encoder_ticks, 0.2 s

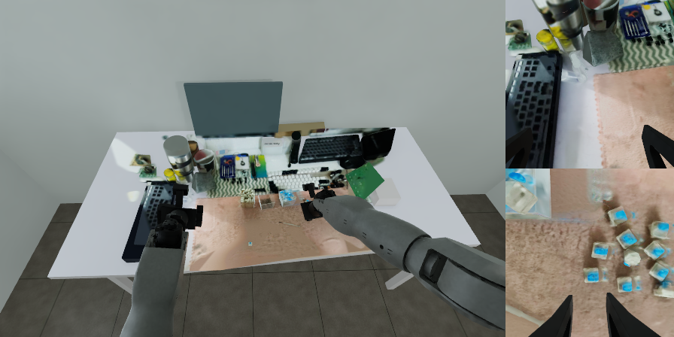R joints -42 -24 73 47 -73 -37 -13, 677 -168 39, 33 8 -94, 23 -97 0, 27. L joints -6 8 1 -98 0 41 0, 593 294 218, 77 10 -63, 0 -99 -15, 89. Torso joints -100. Base. Camera 158 61 943, 64 0 -77, 0 -100 0
1569,1780,2877,2587,1213,1625,1895,27,1980,2141,2056,935,2044,2517,2043,89,-100,0,0,2048

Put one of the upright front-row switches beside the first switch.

1568,1788,2878,2571,1216,1628,1903,29,1980,2141,2056,935,2044,2517,2043,89,-100,0,0,2048
